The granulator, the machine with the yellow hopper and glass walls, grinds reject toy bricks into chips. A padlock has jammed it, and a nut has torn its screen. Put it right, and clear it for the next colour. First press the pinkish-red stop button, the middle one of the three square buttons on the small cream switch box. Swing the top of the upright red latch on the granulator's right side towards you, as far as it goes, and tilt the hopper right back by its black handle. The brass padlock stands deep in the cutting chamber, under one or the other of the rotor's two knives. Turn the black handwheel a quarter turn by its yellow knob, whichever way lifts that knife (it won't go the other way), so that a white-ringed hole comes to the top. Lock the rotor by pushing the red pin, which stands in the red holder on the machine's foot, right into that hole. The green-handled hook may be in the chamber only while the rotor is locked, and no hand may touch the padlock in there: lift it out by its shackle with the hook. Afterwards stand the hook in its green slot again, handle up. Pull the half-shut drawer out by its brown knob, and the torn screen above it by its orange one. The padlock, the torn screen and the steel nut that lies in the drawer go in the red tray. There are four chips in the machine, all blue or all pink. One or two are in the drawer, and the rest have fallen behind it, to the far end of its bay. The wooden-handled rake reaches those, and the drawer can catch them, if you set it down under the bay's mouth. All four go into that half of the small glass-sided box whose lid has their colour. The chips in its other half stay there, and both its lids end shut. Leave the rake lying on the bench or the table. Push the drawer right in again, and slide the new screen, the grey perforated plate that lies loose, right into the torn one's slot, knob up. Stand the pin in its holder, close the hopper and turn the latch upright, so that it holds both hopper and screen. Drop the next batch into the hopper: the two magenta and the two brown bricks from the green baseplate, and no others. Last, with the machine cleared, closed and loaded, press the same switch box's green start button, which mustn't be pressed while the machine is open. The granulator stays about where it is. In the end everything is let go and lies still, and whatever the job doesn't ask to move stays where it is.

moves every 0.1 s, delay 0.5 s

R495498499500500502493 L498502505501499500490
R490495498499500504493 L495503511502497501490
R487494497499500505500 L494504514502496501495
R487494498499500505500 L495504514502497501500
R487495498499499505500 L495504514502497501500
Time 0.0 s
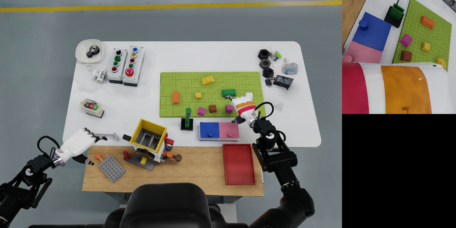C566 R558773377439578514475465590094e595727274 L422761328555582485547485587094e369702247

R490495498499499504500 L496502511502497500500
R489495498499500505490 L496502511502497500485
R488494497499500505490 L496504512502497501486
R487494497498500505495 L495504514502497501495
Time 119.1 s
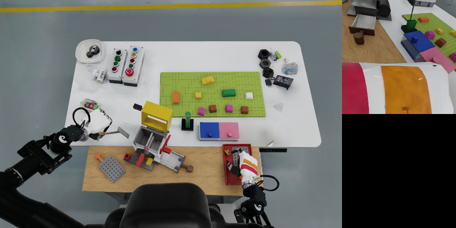C566 R555781327429548552549480585034e578743216 L424767348510597478545516588016e379685278

R493498509501495495500 L509487497498501494490
R492497510501495495500 L509487497499501494490
R493497510501495496500 L508487497499501494490
R493497509501495496500 L508488497498501494490
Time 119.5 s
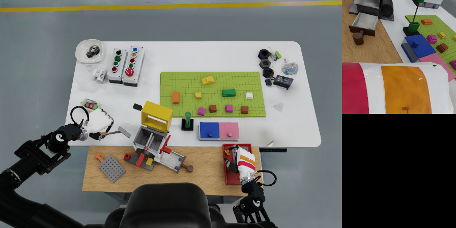C566 R553780330429550549543477587034e578744219 L427763346516595475547515587016e378684276

R493498509501495495500 L508489497498501494490
R492499510501494495500 L508488497499501494490
R492499510501494495500 L509488497498501494490
R492498510502495495500 L509488497498502494490
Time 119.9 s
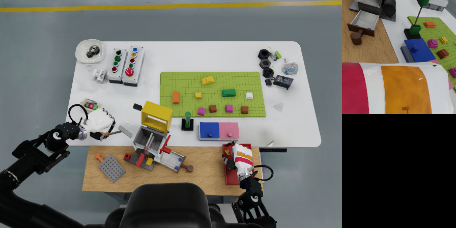C566 R550780333428553545536473589034e579746223 L431759344523593471550514585016e378683275

R492498510502495495500 L509488497498502494490e498504497
R494499508501496496500 L507490498499501495490e498504497
R494500509501495496500 L504495495497500494490
R493502509500495495500 L507492495497501494490
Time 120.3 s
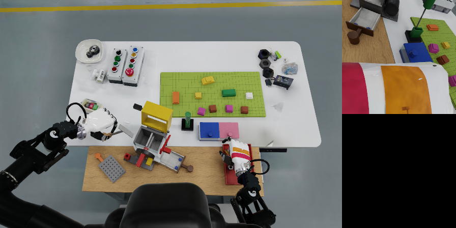C566 R547779337429557540527470591034e580746228 L435755342530590467553513584016e377683274

R492502510500495495500 L508490496498501494490
R492502511501494495500 L509489496498501493490
R492502511501494495500 L509489496498501493490
R495501507501496496500 L505493498499501495490
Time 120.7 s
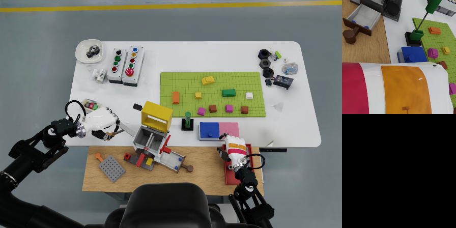C566 R544778341430561537520467592034e581747233 L439751341537586464556510582016e377684274

R495503507500496496500e509495515 L505493498499501495490
R495506509500496496500e510494518 L508491497498501494490
R495506511500495495500 L509490496498501493490
R494506510500495495500 L509490495497501493490
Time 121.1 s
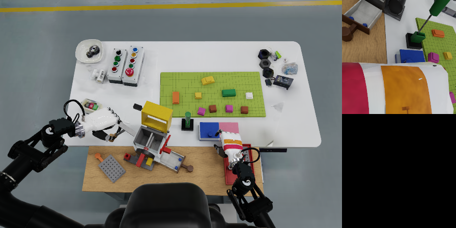C566 R541779345431565532511465593034e582748239 L442747339544580460558508581016e377684273

R494506510500495495500 L509490495497501493490
R496504507500497497500 L506494498499501496490
R498505506e505495510 L506495498499501496490
R500508506e506495510 L508492496498502494490
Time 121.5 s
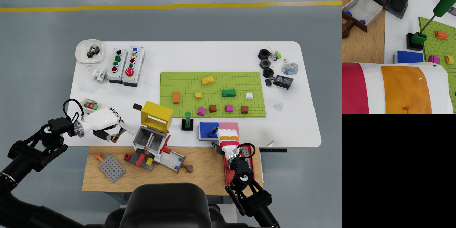C566 R539781348433569528503465594034e585747245 L445744338550576457560505580016e376684273

R503510507 L510490495498502493490
R502510507 L510490495498502493490
R500509506 L510491495498502493490
R499505504e504496508 L510492495497502493490e499508501
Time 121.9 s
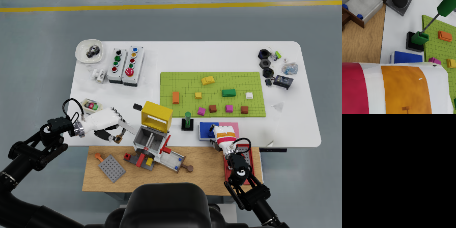C566 R537783351435572525497465594034e585746250 L448740336555570454562503579016e376685274

R499501502e506494507 L510492495497502493490e499509501
R502499501 L509496493496502493490
L510493494497502492490
L509492496498502493490
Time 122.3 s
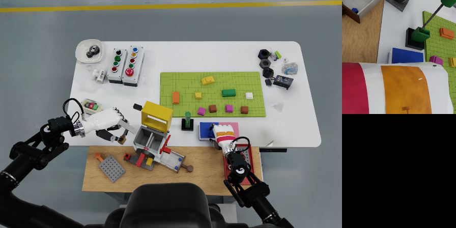C566 R537787354436572525497465594034e586745253 L452737334560563451564500577016e377686274

L509493495498502493490
L510492495497502493490
L511492494497502493490
Re504496504 L512492494497502492490e500511502
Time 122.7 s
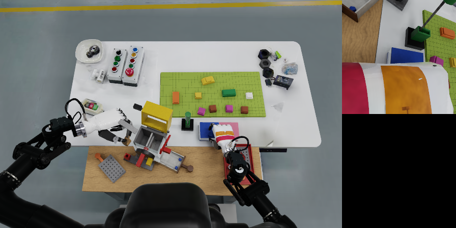C566 R537788354436572525497465594034e587744255 L456733332565554446566496575016e376688275

Re505496504 L510494494498502493490e499512501
L508499492496502494490
L510495492496503493490
L512492493497503492490
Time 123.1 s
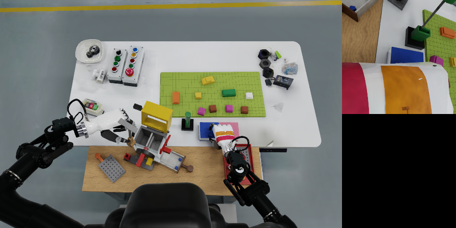C566 R537788354436572525497465594034e587744255 L460730330568546443567492574016e377689276

L513493494497503492490
L510495495498503494490
L510495494498503494490e501515502
L510493495497502493490e501518502
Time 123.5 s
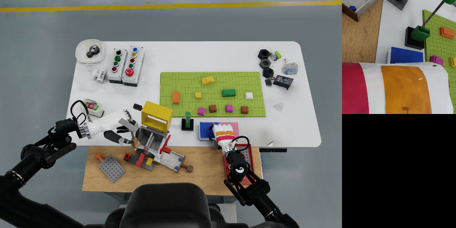C566 R537788354436572525497465594034e588743255 L464727328571537440568488572016e377693277

L510500493494502492490
L512497493495503492490
L510496494497503494490
L509494495498503494490
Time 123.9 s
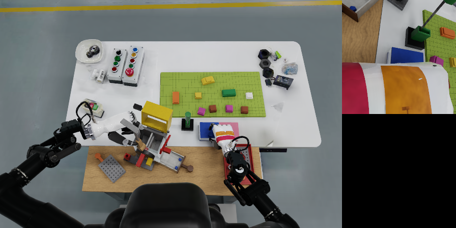C566 R537788354436572525496465594034e588743256 L468723326571528436570483570016e378695279

L510493495497503493490e503518503
L512496493495503492490
L512498494495503493490
L509497495497502495490
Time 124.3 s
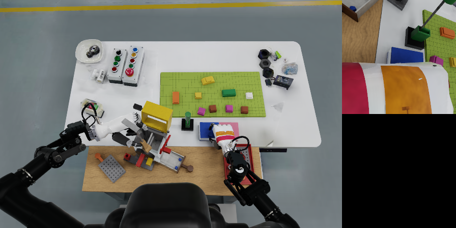C566 R537788354436572525497465594034e588743256 L472721323572517432570480569016e379701280

L508496496497502495490
L508495496497503494490e505519501
L509495495497503494490e506522500
L508501495496502495490
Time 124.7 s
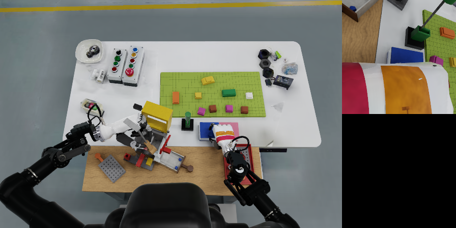C566 R537788354436572525497465594034e588743256 L476718321570507429570475567016e380706282

L507499495497502495490
L507495496498502495490
L505496498498502496490e505517498
L505496498499501497490e505520497
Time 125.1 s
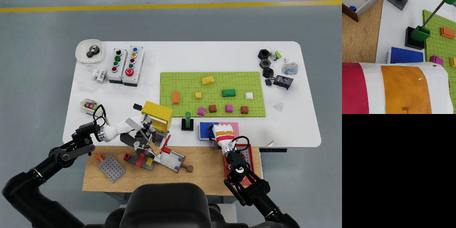C566 R537788354436572525497465594034e588743256 L479715320568500427570472565016e382711283

L505502497497501497490
L505500496497502497490
L504497497498502497490
L504498498e506515497
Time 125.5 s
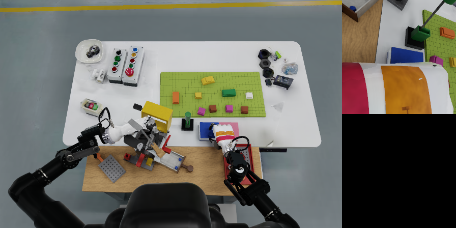C566 R537788354436572525497465594034e588743256 L482714318566493425570469564016e384716284

L503498498499501497490e506518496
L504501497497501497490
L504499498498501497490
L503497499
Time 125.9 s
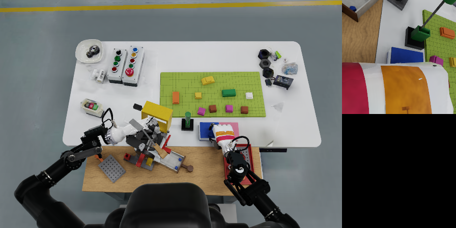C566 R537788354436572525497465594034e588743256 L484714318564488424570469564016e386721283

L503498498499501498490e507515497
L503498498499501498490e509518496
L505501497497502497490
L504499498498501497490
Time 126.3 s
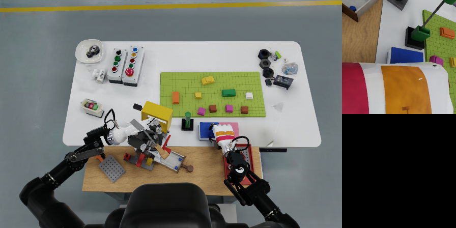C566 R537788354436572525497465594034e588743256 L485713317563485423570467564016e388726282

L503497499
L502498499e506509498
L501499499e505508498
L502501498
